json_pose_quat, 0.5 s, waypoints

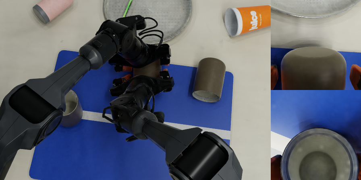R 410 -29 41, 72 -18 -67, -11 93 -36, 99. L 452 -24 40, 19 -32 -93, 9 -94 34, 99. Camera -12 -42 993, 37 4 -93, 11 -99 0
{"right": {"position": [0.410, -0.029, 0.041], "rotation": [0.378, -0.120, 0.906, -0.147], "gripper": 0.099}, "left": {"position": [0.452, -0.024, 0.040], "rotation": [0.168, 0.980, 0.062, 0.084], "gripper": 0.099}}

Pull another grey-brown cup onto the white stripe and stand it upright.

{"right": {"position": [0.410, -0.028, 0.042], "rotation": [0.379, -0.119, 0.906, -0.147], "gripper": 0.060}, "left": {"rotation": [0.169, 0.980, 0.069, 0.084], "gripper": 0.060}}
